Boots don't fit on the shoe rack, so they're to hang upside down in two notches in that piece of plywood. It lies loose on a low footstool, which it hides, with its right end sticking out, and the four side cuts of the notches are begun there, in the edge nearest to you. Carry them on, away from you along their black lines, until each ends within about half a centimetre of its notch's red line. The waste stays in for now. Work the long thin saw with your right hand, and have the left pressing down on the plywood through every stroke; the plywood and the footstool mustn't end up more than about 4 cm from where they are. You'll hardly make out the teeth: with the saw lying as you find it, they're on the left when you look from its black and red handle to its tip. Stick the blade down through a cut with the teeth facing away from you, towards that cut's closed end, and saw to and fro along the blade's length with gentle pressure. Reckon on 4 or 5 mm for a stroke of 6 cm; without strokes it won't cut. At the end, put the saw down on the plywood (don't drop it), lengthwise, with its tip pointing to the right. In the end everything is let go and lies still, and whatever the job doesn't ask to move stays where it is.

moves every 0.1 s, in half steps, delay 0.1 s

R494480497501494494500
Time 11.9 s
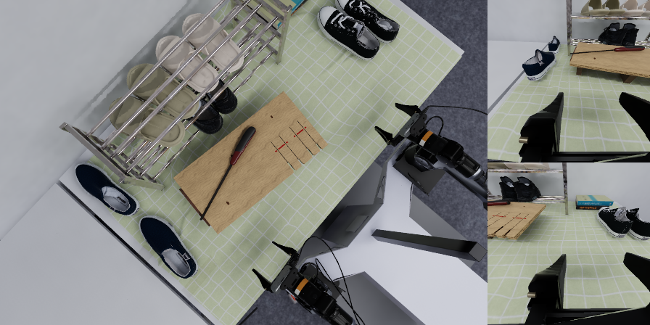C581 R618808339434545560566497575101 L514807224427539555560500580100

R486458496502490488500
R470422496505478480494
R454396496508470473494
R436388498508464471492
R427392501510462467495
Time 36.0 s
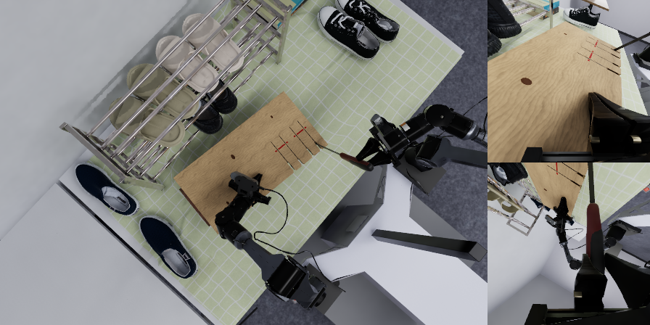C581 R580767294423536447564550441031 L513812289546558567588479457000

R496498501 L498518498
R513454479 L500518498
R515446476 L500518498
R520434470 L498518498
R525428465 L498518498
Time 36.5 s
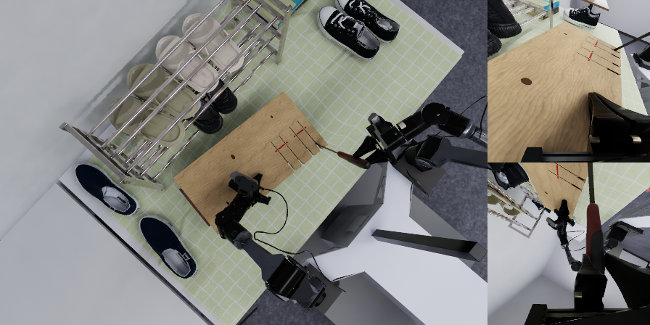C581 R581765294422535448563549439031 L513812289546558567588479458000

R522438469 L500518498
R503486494 L500518498
R484530518502496502490 L500518498
R479542522503494504490 L498518498
R474554527501494504490 L498518498
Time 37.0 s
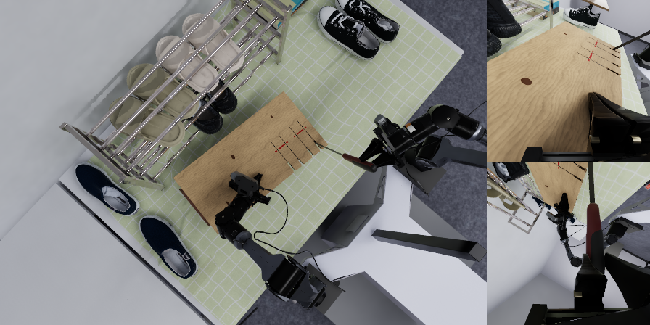C581 R581763293423535448563550441031 L513812289546558567588479458000

R472558529499494504490 L498518498
R479546524499496504490 L498518498
R498498500 L500518498
R515454478 L498518498
R517446474 L498518498
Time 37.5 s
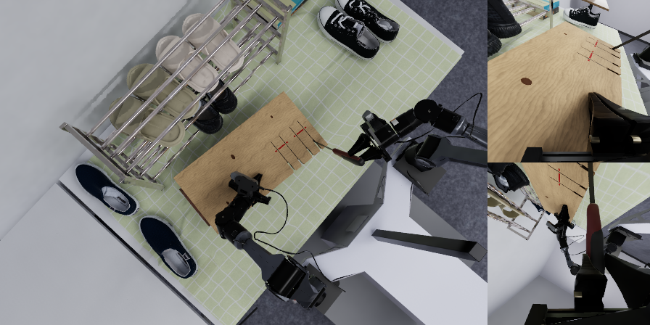C581 R578770297423536448563550440031 L513812289546558567588479458000

R522434469 L498518498
R527428463 L498518498
R522438467 L500518498
R503484492 L500518498
R486528514502494502490 L498518498
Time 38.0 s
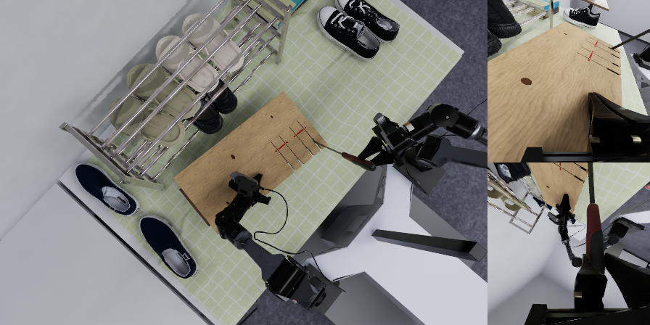C581 R582759292422535448563550440031 L513812289546558567588479458000

R481542520501494504490 L500518498
R474554527501494504490 L498518498
R472560531499496504490 L498518498
R477548525499496504490 L500518498
R496498501 L500518498
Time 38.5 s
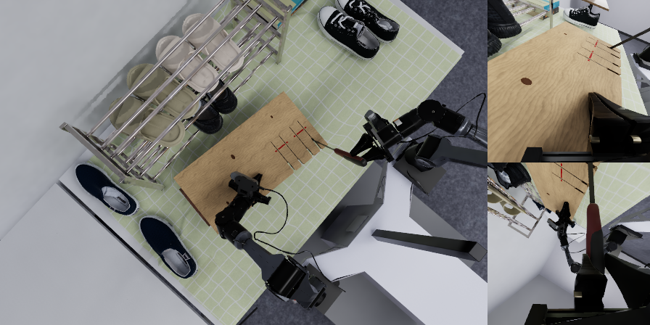C581 R577771298423536447564550442031 L513812289546558567588479458000

R513454479 L498518498
R517444474 L500518498
R522434467 L500518498
R527428461499494504490 L498518498
R524438467 L498518498
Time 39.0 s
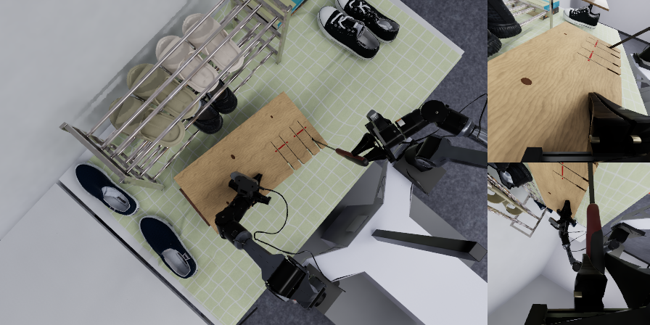C581 R579763295422535448562550440031 L513812289546558567588479458000

R505484491 L498518498
R486526512502494502490 L498518498
R479542520504494502490 L500518498
R474554527501494504490 L500518498
R472560531 L498518498
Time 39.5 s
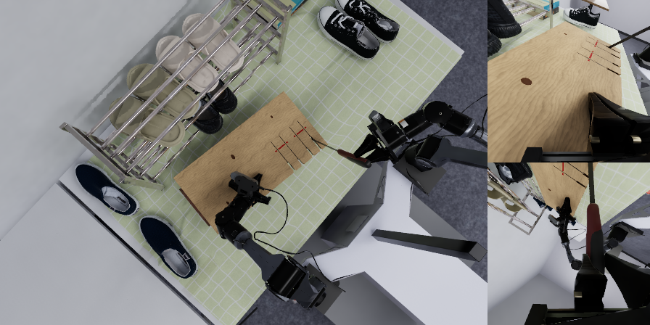C581 R579766296423536448563552442031 L513812289546558567588479458000

R477548525 L498518498
R496498501 L500518498
R513454479 L500518498
R517444474 L498518498
R522434467 L498518498
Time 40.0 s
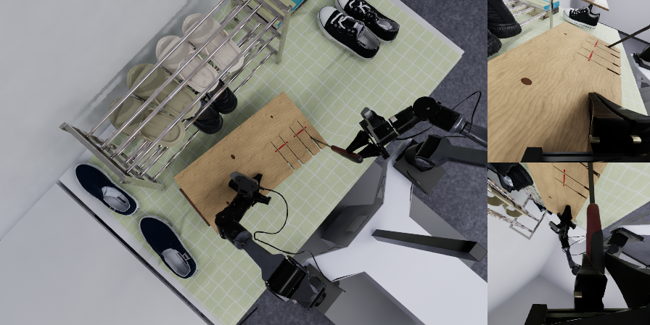C581 R577768298422535448562551440031 L513812289546558567588479458000

R527428461 L500518498
R525436465 L500518498
R505482489 L498518498
R486526512502494502490 L498518498
R481542520504494502490 L500518498
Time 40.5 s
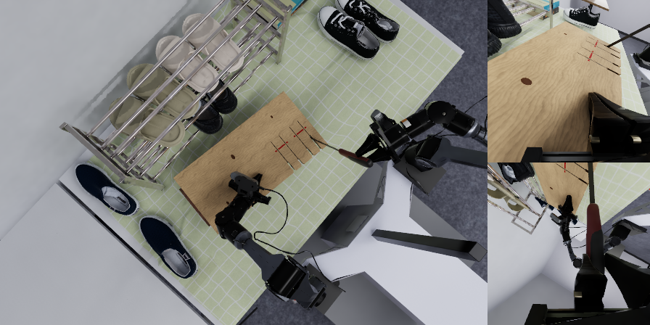C581 R579761295422535448562552441031 L513812289546558567588479458000

R474554527501494504490 L500518498
R472560531 L498518498
R475548525 L498518498
R494500503 L500518498
R513454479 L498518498
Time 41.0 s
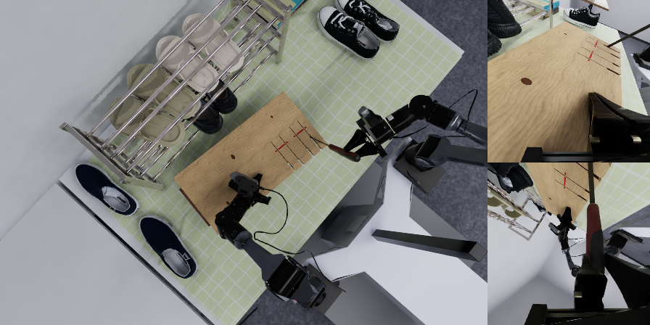C581 R575773301423536448563552443031 L513812289546558567588479458000

R517444474 L498518498
R525432465 L498518498
R530428457 L498518498
R527436461 L500518498
R505482489 L500518498
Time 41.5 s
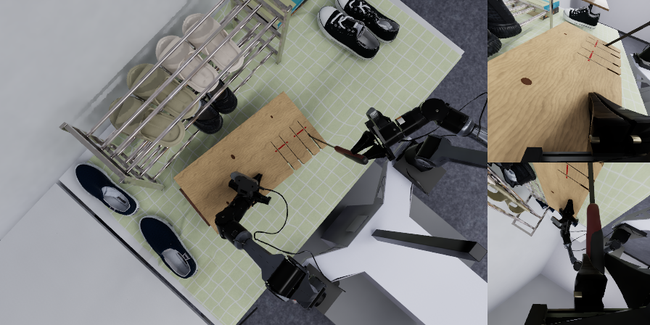C581 R578761296421535449561552441031 L513812289546558567588479458000

R486526514502494502490 L500518498
R479542522503494504490 L498518498
R474554529501496504490 L498518498
R470560532 L498518498
R474548527 L500518498
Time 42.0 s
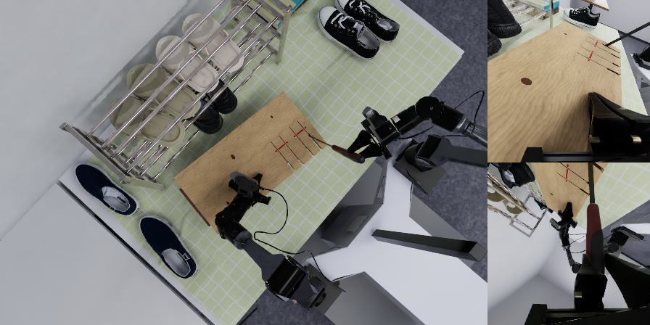C581 R575770300423536448563553443031 L513812289546558567588479458000

R494500501 L498518498
R515456480 L500518498
R518446472 L500518498
R524432467 L498518498
R529426459501494504490 L498518498
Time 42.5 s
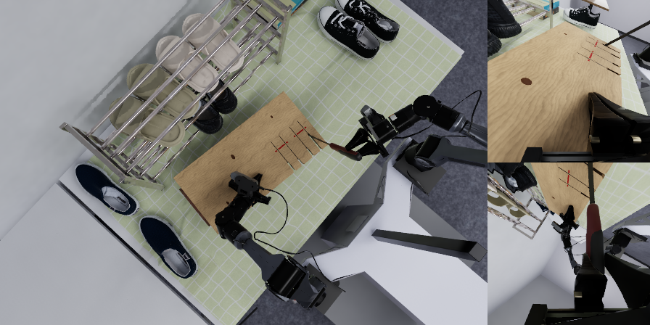C581 R576767300421535449561552441031 L513812289546558567588479458000

R525436463501494504490 L498518498
R505482489501494504490 L500518498
R486524512502494502490 L498518498
R481538520502492502490 L500518498
R474550527501494504490 L500518498
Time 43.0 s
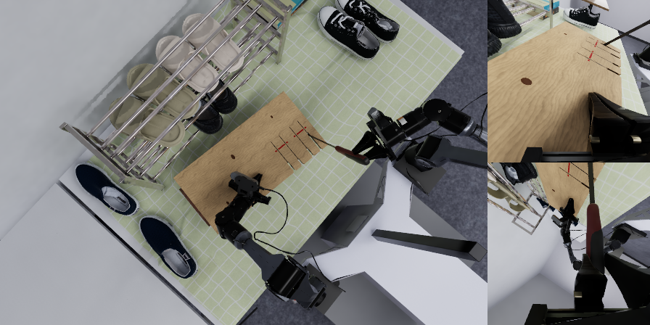C581 R577765298422536449562553442031 L513812289546558567588479458000

R470558532499496504490 L498518498
R477548525499496506490 L500518498
R494502503499496506490 L498518498
R508464485499498506490 L498518498
R510454481 L498518498
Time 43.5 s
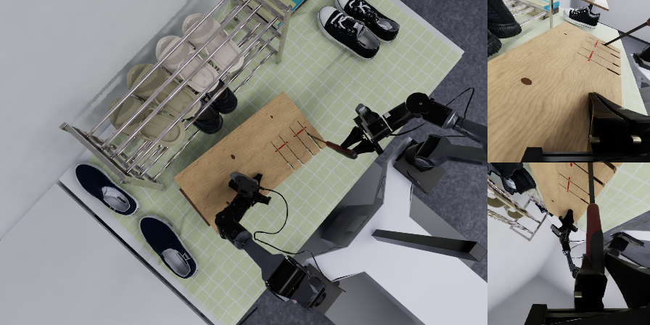C581 R574772303422536449562553442031 L513812289546558567588479458000

R515450480 L500518498
R515454478499496504490 L500518498
R515456476499494504490 L498518498
R513460475501494504490 L498518498
R513466477501494504490 L500518498
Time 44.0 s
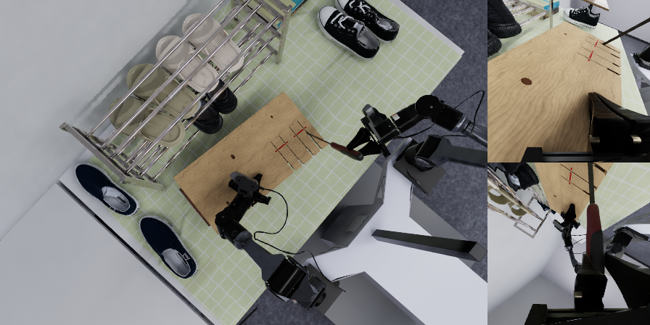C581 R576765300421535450561553441031 L513812289546558567588479458000

R513470479501494504490 L500518498
R510472483502494502490 L500518498
R510472483502494502490 L498518498
R510472483501494504490 L498518498
R510474483501494504490 L500518498
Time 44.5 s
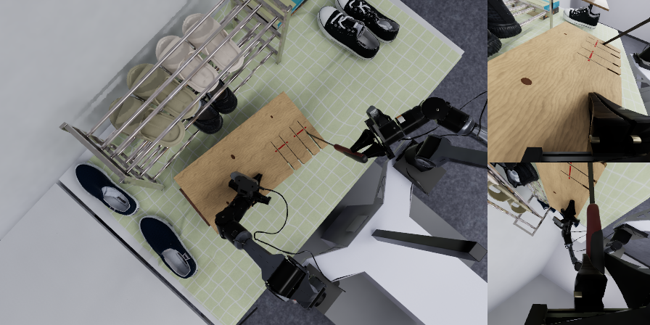C581 R577762298421535450561553441031 L513812289546558567588479458000

R508480485501492504490 L500518498
R506484487501492504490 L498518498
R505486489501492504490 L498518498
R504486488501494504490 L498518498
R503486490501494504490 L498518498
R503486490501494504490 L500518498
R503488492501494504490 L500518498
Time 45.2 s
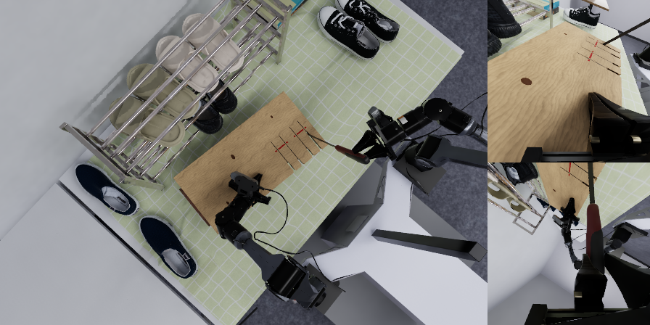C581 R578761297421535449561553442031 L513812289546558567588479458000

R503490492 L498518498
R503492494 L498518498
R500496498 L498518498
R500496498 L500518498
R500496498 L500518498
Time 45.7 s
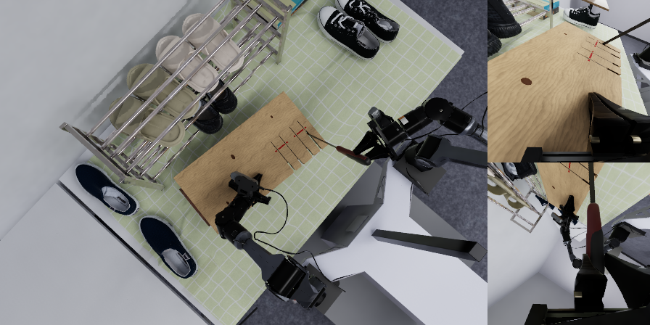C581 R578760296422535448562554444031 L513812289546558567588479458000

L498518498
L498518498
L498518498
L500518498
L498518498
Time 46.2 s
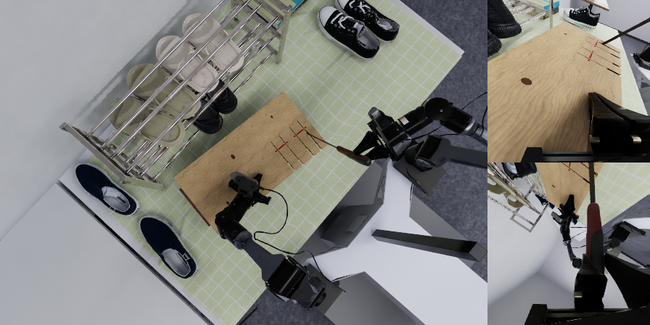C581 R578759296422534448562554443031 L513812289546558567588479458000

L500518498
L500518498
L498518498
L498518498
L500518498
L500518498
L498518498
L500518498
L498518498
L500518498
L500518498
L498518498
L498518498
L498518498
L500518498
L500518498
L498518498
R487520523 L498518498
R477538541 L498518498
R477536537 L498518498
R475546537 L500518498
R473556539 L500518498
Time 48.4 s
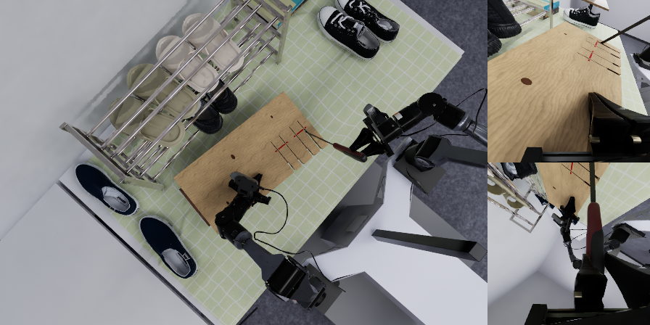C581 R575763300423533446563554444031 L513812289546558567588479458000

R471562541 L498518498
R471566541 L498518498
R489530521 L500518498
R506496499 L498518498
R518470486 L498518498
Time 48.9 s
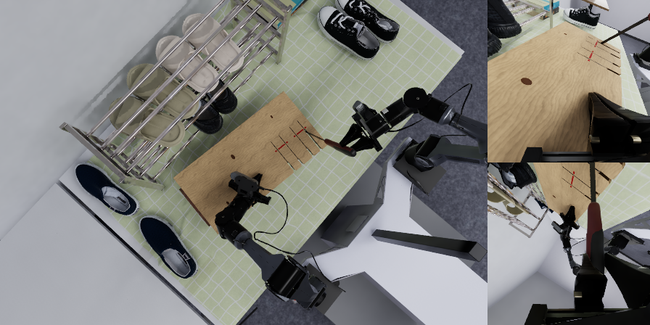C581 R572771304423533445563554444031 L513812289546558567588479458000

R523458479 L500518498
R523456479 L500518498
R521458478 L500518498
R519468480 L498518498
R516476482 L500518498
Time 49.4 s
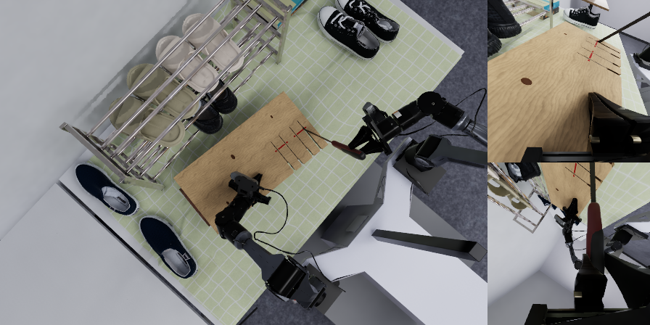C581 R576761300421532448561556443031 L513812289546558567588479458000

R523486481499500494490 L500518498
R529494479499500494490 L500518498
R539494465493500491490 L498518498
R545494451490500487490 L498518498
R552496440486500482490 L500518498
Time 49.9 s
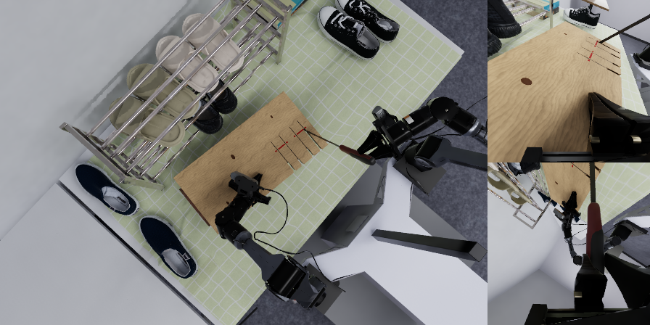C581 R582755294421532447561556444031 L513812289546558567588479458000

R552498438482502480490 L500518498
R550498442482504480490 L498518498
R545500451484506482490 L498518498
R528504471488506484490 L500518498
R506506485491508489490 L500518498
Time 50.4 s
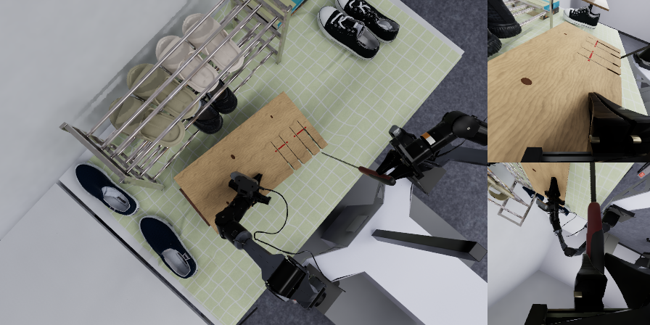C581 R594752280426533441567546441031 L513812289546558567588479458000

R489508489495508491490 L500518498
R471506490497508494490 L500518498
R463506493497508494490 L500518498
R456506496499508494490 L500518498
R460506499499508496490 L498518498
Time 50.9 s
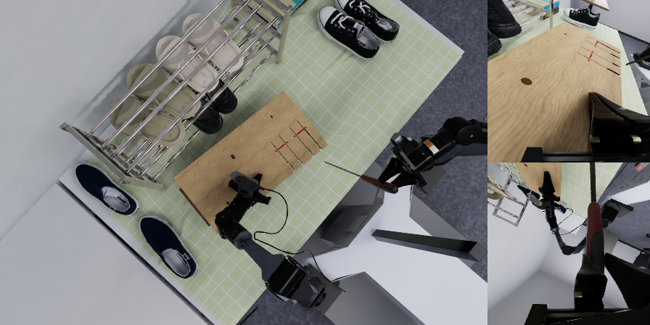C581 R591752276426533441568543440031 L513812289546558567588479458000

R469506504499508496490 L498518498
R473508507499508496490 L500518498
R473508507501506496490 L500518498
R471508506501506496490 L498518498
R469508506500506498490 L498518498
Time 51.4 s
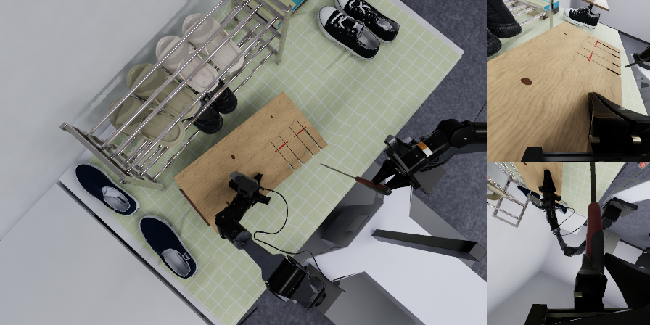C581 R587752275426533441567542439031 L513812289546558567588479458000

R471508506502506498490 L500518498
R477506507 L500518498
R483504506 L498518498
R487506508 L498518498
R487508508 L500518498
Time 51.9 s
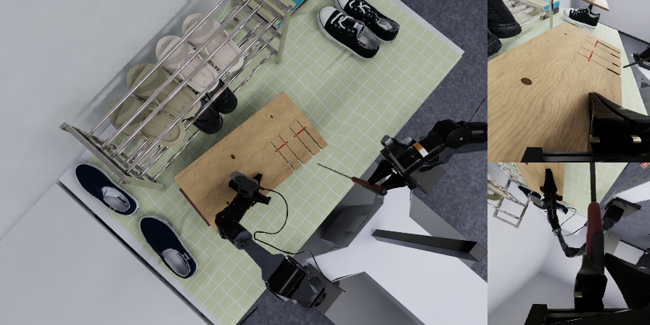C581 R585752275426533442567542439031 L513812289546558567588479458000

R487508508 L500518498
R487508508 L498518498
R489506507 L498518498
R493504505 L498518498
R498502502 L500518498
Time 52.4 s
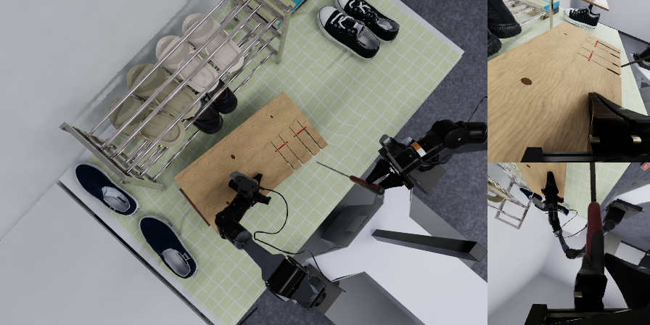C581 R584753276425534443566542438031 L513812289546558567588479458000

L500518498
L498518498
L498518498
L500518498
R491508507502500502490 L500518498
R480514516 L500518498
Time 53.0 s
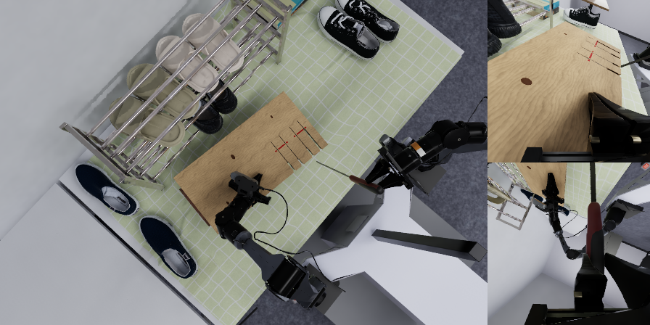C581 R584753276425534443566542438031 L513812289546558567588479458000

R475524523503500504490 L498518498
R474534527504498502490 L498518498
R476548531504496501490 L500518498
R473556535504494501490 L500518498
R471562539504494502490 L498518498
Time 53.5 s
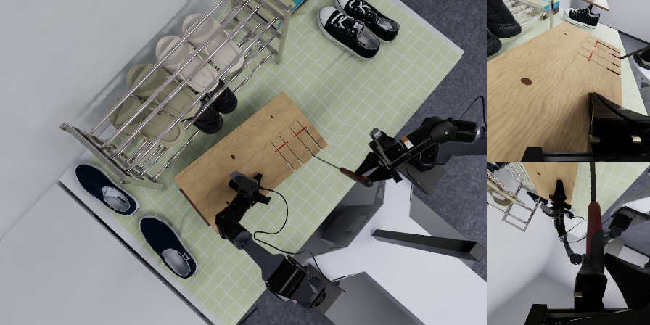C581 R577759283423534446564546438031 L513812289546558567588479458000

R471564541503494504490 L500518498
R472562543503496504490 L500518498
R494512515501496504490 L498518498
R514462486499494504490 L498518498
R528428467 L500518498
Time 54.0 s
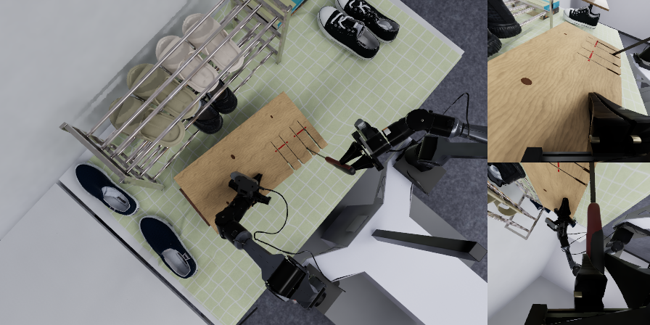C581 R571768291423536448563548439031 L513812289546558567588479458000

R538410458 L500518498
R519460480 L500518498
R499514508502496502490 L498518498
R490540517 L500518498
R483558524 L500518498
